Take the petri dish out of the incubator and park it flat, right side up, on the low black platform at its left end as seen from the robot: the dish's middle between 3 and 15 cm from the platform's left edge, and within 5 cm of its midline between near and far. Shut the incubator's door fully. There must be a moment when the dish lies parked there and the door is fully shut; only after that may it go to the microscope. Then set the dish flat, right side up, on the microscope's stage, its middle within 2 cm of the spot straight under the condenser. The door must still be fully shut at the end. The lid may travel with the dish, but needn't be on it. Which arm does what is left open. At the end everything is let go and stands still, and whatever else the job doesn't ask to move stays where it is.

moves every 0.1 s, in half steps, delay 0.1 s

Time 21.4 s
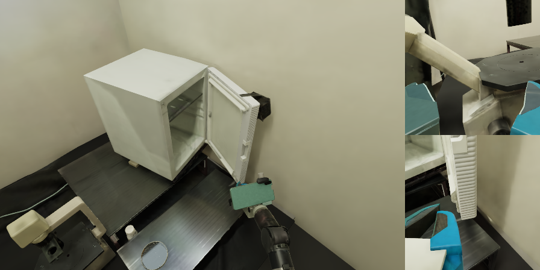C542 R536687382487537592599501514000 L370707286431500572571516569143

R555456536512516498500
R552456541512514498500
R557454552512514498500
R558450554512514498500
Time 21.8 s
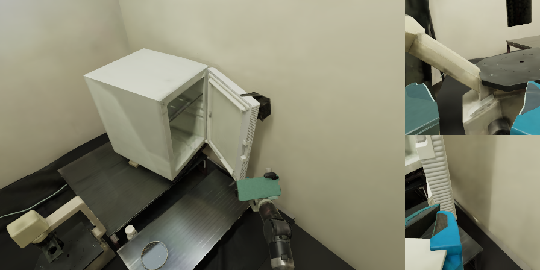C542 R546686388496539592600501504000 L370707286431500572571516569143

R554452563514508498500
R553458572514504498500
R542456565514502498500
R530458566514496498500
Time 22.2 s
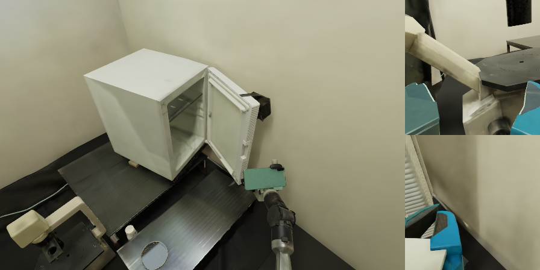C542 R553687398498539592600502501000 L370707286431500572571516569143

R521462569512490498500
R502462568511478497500
R482464564511470497500
R460466547511466497500
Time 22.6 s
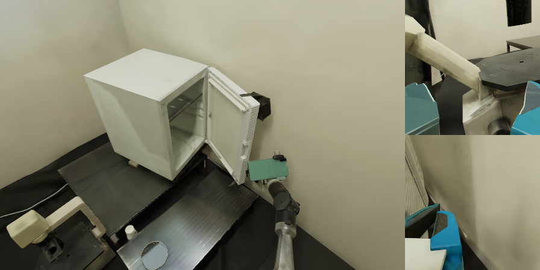C542 R555686408491538592600503509000 L370707286431500572571516569143

R446466537510466497500
R433468512510470497500
R425470493510476497500
R437472485510484497500
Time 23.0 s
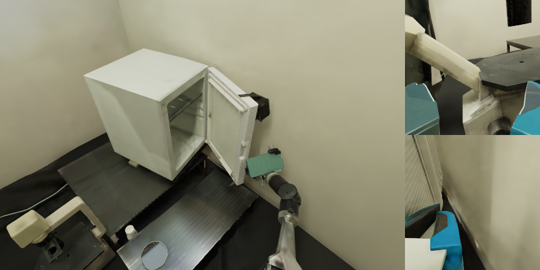C542 R548685413476536590597503525000 L370707286431500572571516569143

R429474478508486500500
R424474468508486500500
R430472469508490500500
R430472469508490500500
